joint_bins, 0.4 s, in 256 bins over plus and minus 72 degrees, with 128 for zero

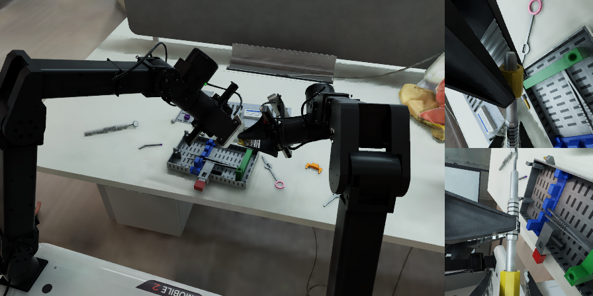R joints 12 116 85 -39 -64 11, 379 -53 125, -7 91 -41, 19 -39 -90, 25. L joints -35 112 91 -31 13 94, 409 -10 121, 36 -54 -76, -62 47 -63, 9. Camera -213 -181 690, 68 21 -70, 30 -95 0

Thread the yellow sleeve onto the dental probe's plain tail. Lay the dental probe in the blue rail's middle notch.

123 123 129 114 133 111 75 128 128 128 128 128 128 0
